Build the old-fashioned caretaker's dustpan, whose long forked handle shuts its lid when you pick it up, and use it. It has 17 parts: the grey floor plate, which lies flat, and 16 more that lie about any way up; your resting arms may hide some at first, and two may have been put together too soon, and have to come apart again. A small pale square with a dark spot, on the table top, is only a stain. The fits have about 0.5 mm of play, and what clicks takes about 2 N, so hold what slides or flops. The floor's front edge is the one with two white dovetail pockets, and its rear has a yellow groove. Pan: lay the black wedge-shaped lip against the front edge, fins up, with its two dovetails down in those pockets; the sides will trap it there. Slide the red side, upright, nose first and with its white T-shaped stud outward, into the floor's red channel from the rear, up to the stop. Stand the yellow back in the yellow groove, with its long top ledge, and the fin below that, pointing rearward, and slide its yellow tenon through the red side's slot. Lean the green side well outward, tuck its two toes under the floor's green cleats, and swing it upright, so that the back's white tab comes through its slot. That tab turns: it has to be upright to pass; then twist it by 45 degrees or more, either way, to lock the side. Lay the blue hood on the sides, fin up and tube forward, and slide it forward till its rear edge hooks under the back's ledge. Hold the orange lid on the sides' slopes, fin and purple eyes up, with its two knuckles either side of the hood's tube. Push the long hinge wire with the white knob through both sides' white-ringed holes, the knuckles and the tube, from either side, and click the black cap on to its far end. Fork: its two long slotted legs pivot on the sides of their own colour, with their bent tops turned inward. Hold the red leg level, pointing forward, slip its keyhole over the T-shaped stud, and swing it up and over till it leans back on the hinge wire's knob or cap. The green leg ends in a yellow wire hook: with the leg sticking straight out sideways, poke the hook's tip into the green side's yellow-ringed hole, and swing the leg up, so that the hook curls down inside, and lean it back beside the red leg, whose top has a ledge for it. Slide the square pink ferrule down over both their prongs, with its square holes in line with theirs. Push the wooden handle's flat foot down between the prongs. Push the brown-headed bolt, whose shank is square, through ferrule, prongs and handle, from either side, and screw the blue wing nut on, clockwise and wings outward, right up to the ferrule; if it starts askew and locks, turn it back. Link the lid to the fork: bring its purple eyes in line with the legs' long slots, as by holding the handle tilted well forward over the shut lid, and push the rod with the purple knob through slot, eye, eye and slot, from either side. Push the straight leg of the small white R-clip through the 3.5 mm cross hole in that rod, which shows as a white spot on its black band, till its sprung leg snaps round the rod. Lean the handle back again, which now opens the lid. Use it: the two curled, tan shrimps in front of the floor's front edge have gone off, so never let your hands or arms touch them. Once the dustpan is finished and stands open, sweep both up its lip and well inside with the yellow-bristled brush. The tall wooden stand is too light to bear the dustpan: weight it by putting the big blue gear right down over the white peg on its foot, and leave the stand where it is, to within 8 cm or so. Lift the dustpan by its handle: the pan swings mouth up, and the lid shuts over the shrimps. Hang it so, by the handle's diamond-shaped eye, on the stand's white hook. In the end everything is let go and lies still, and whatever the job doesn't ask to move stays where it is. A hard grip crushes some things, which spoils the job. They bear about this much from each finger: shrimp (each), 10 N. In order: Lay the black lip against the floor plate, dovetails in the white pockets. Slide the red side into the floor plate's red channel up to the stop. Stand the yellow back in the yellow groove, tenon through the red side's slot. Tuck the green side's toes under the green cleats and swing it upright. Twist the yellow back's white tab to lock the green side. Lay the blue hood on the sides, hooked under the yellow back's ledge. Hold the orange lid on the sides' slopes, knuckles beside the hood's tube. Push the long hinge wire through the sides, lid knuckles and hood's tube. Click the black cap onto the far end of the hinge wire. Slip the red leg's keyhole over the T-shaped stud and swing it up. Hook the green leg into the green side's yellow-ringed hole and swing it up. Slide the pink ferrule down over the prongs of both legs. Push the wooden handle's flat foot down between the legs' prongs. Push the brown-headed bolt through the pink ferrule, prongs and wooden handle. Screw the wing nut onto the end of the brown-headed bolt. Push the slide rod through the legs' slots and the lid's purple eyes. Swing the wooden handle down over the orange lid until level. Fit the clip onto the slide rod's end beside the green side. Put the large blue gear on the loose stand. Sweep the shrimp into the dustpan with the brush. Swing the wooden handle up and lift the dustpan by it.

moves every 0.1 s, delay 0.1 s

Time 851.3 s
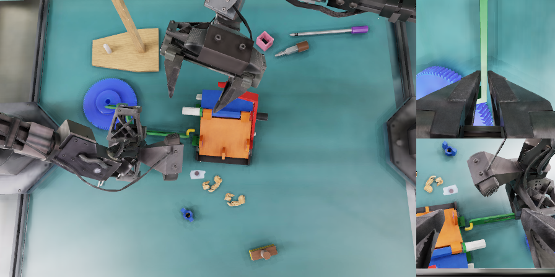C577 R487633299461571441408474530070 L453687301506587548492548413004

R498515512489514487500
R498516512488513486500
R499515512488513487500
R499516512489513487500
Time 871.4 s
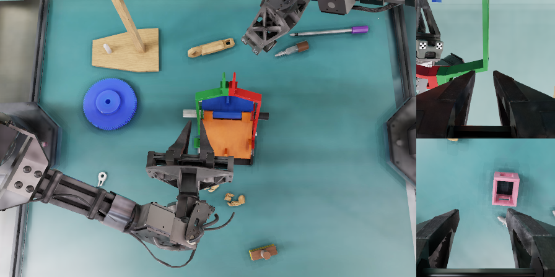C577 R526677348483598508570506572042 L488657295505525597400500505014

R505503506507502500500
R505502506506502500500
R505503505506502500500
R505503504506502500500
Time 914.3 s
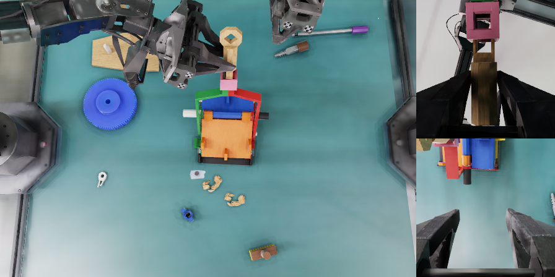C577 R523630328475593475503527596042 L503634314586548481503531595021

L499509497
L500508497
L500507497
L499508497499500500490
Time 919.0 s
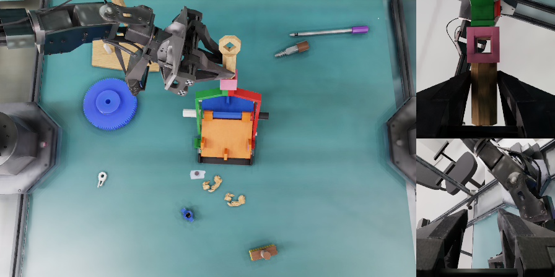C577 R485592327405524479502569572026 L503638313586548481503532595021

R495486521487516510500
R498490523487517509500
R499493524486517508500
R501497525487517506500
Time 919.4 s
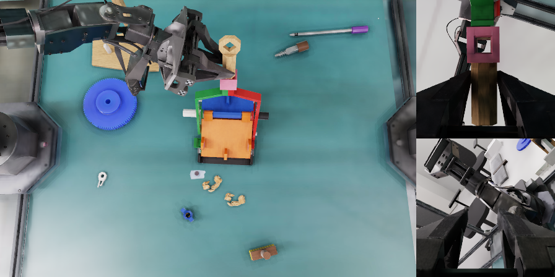C577 R482588334401511496507581559026 L503638313586548481503532595021

R504501527487517505500
R506505527486518504500
R508508527486518503500
R510512526486517502500
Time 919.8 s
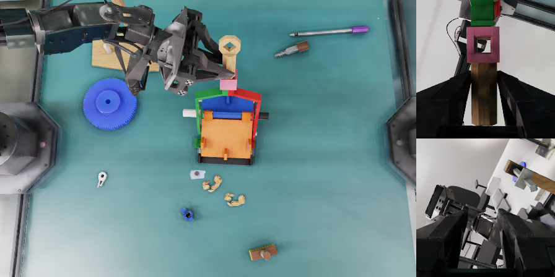C577 R483589343402506516513590541026 L503638313586548481503532595021

R511516526487517500500
R513519524487517499500
R515522523486517499500
R517526520486516498500
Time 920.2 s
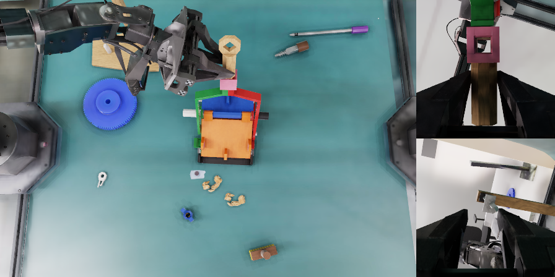C577 R487596353408512538520596517026 L503638313586548481503532595021

R519530520486517497500
R520531517487516496500
R520532514487515495500
R514522508492510496500
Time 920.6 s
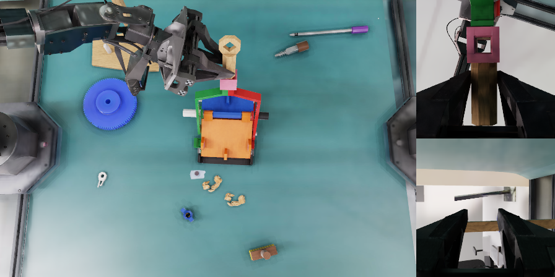C577 R492606359417522551525597497026 L503638313586548481503532595021

R515524506492509495500
R518527506490510495500
R515523504492508495500
R517525504492509494500
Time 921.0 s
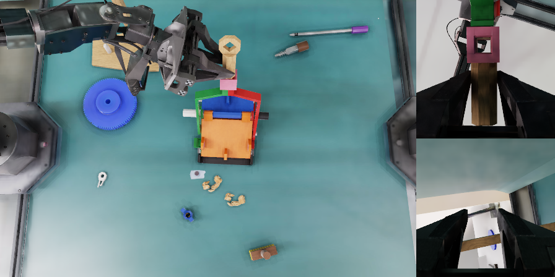C577 R498617362427535558529593479026 L503638313586548481503532595021

R520529503491510494500
R518527502493508494500
R518527500492508494500
R521529499491509493500
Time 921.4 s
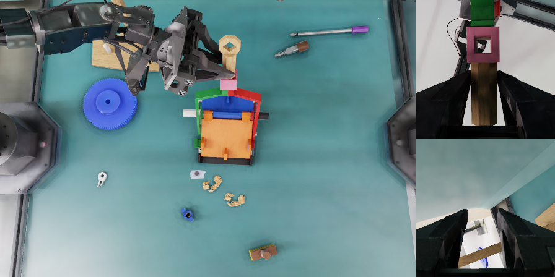C577 R504625363435546561531589467026 L503638313586548481503532595021

R519528498492508493500
R520528497492508493500
R522530495491508492500
R521528495492507493500
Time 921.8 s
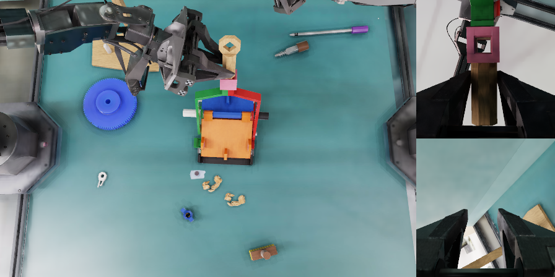C577 R511635362446558562533581452026 L503638313586548481503532595021

R522528494492508492500
R524530493491508492500
R523529492491507492500
R524529491491507492500
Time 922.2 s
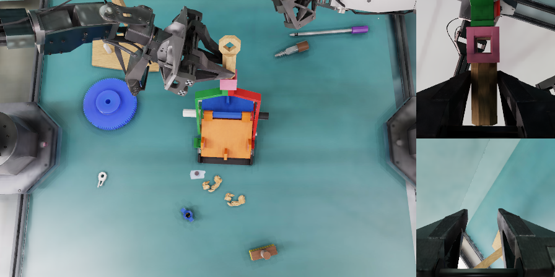C577 R518645359458569559534572439026 L503638313586548481503532595021

R527530490491508491500
R526529490492507491500
R526529488491507491500
R526530487491507490500
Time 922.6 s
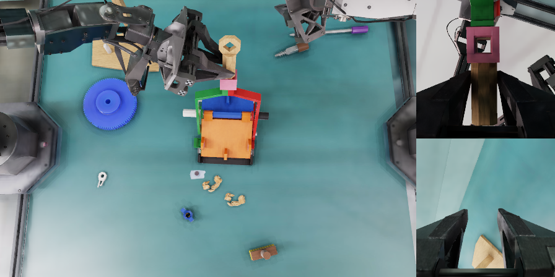C577 R527656355472581552534559427026 L503638313586548481503532595021

R526530487491507490500
R526532486491506491500
R526535486491506491500
R524534488492505491500
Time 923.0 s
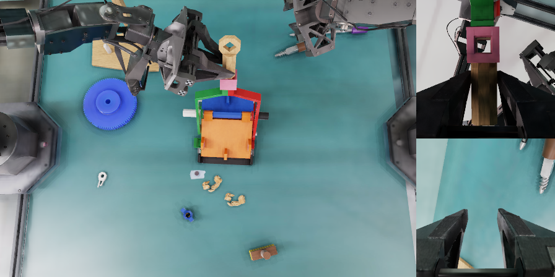C577 R534664350482587545532549419026 L503638313586548481503532595021

R522530491494505492500
R519526493495504493500
R516523495496503494500
R515520497496503494500
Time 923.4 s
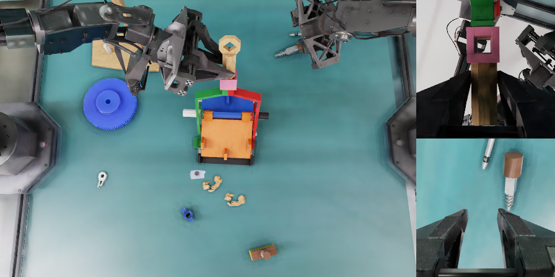C577 R540671346490591539531540414026 L503638313586548481503532595021

R513517498497502495500
R512515499498502495500
R511514499498502496500
R511514499498502496500
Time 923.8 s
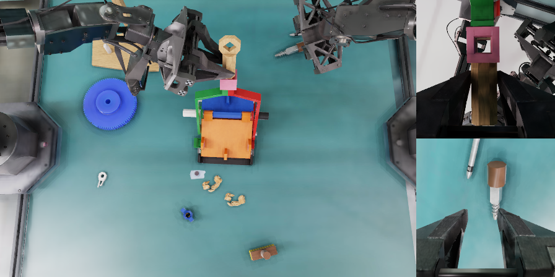C577 R542675344493593536531536412026 L503638313586548481503532595021

R511514500498502496500
R511514500498502496500
R509512501498502496500
R507508502499501497500
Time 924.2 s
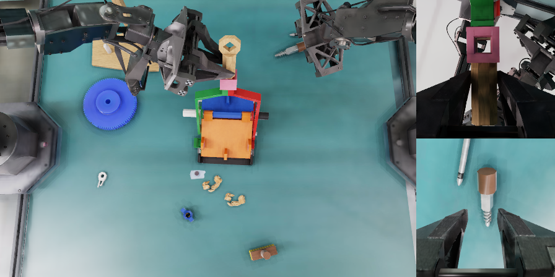C577 R544677343496594534530534411026 L503638313586548481503532595021

R506507502
R506506503
R506506503
R506506503
R505505502
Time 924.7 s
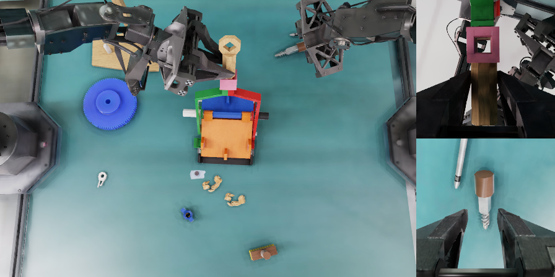C577 R544678344496594534530533410026 L503638313586548481503532595021

R503504501
R502502500
hold
hold
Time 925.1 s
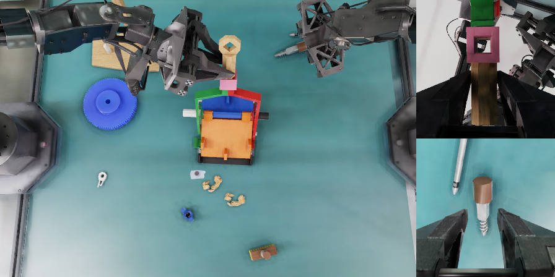C577 R546679344498594534530533411026 L503638313586548481503532595021

hold
hold
R498497509504494500510
R496494517507487501510
R496492523510483501505
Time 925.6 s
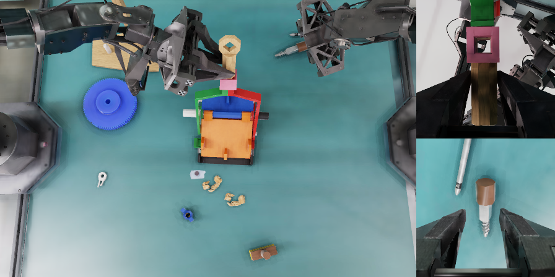C577 R545679346496593537536536414035 L503638313586548481503532595021

R495489524511481501500
R493486524512480501500
R493485523512480500500
R492485521512480500500
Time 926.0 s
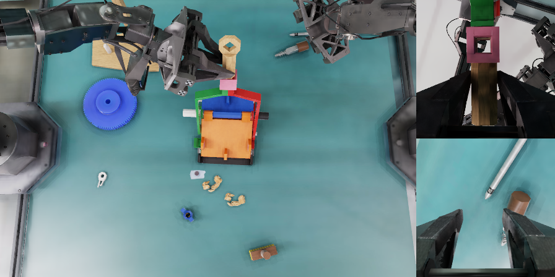C577 R544677353488588545552545427035 L503638313586548481503532595021

R492485519512479500500
R492485518512479499500
R492484517512479499500
R492485515511480498500
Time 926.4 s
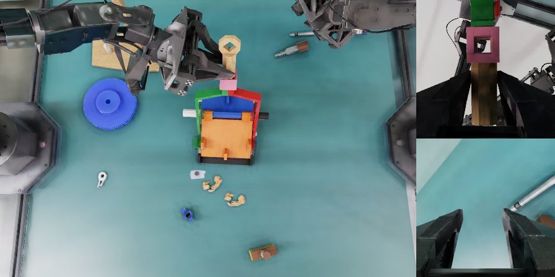C577 R543675360478582553569552449035 L503638313586548481503531595021

R492485513511480498500
R492485511512480498500
R491485510512479498500
R492486509512479497500
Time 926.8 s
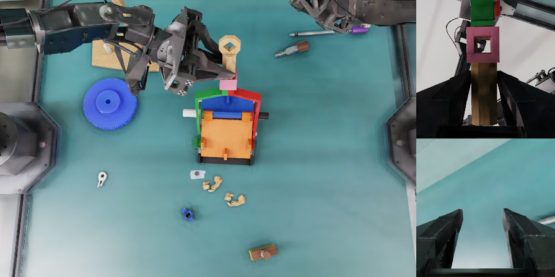C577 R542672365468576556580553474035 L503638313586548481503531595021

R492486508511479497500
R493487507511480497500
R493487506511480497500
R493488504511480496500
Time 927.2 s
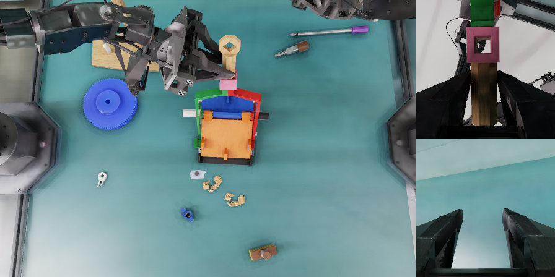C577 R540670368458572556586550501035 L503638313586548481503531595021

R493489502511480496500
R494491501510480496500
R494491499510479496500
R495492499510480496500
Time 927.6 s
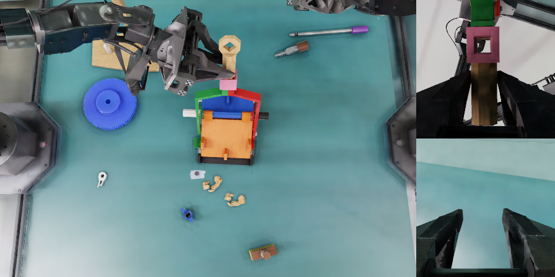C577 R539669369448568552585542532035 L503638313586548481503531595021

R495494499510480496500
R496496497509480495500
R497498496508480495500
R498500495508479495500
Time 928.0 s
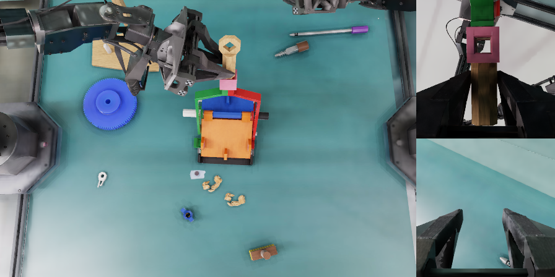C577 R539668369441566546578532553035 L503638313586548481503532595021

R498501495508479495500
R499501494508480495500
R499502494508480495500
R501502494507480496500
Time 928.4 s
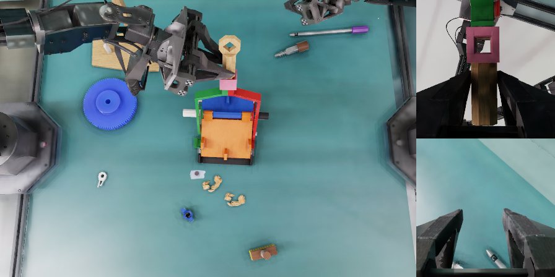C577 R539670366435568535561519577035 L503638313586548481503532595021

R501503493507479496500
R502503493506480496500
R503502493506479496500
R504503493506479496500
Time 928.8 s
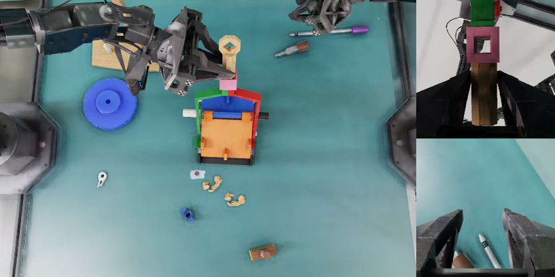C577 R541673364433570524543510590035 L503638313586548481503532595021

R505502494506479497500
R506503493505479497500
R507504493505479497500
R509504493504479497500
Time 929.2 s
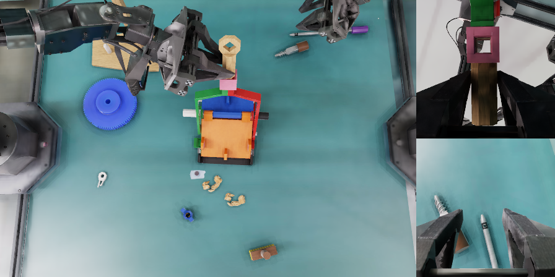C577 R545677360433574509515502599035 L503638313586548481503532595021

R510504492504479497500
R511504492503481497500
R510503494502483498500
R508502496502486499500
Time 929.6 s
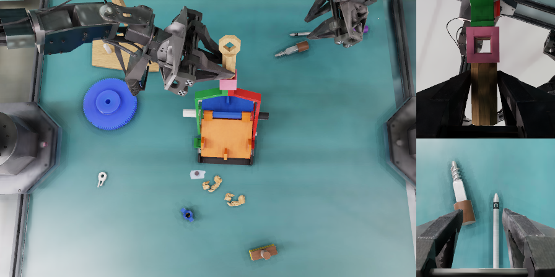C577 R549680356437577496493499600035 L503638313586548481503532595021

R502498500501492501500
R501498501501494501500
R501498500501494501500
R502498500501494500500
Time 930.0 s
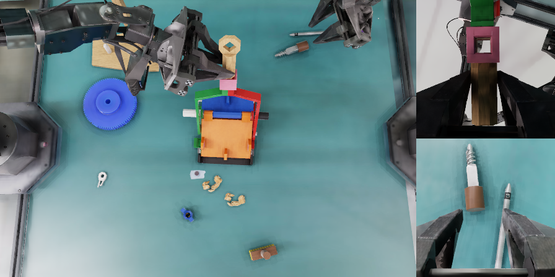C577 R552681355439579489480499598035 L503638313586548481503532595021

R502498501501494501500
R502498500501493501500
R502498500501494501500
R500496502501496501500
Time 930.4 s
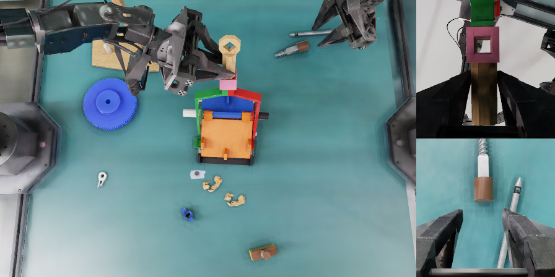C577 R555683353442580484471499596035 L503638313586548481503532595021

R497496504
R496495505
R495495504
R495495504
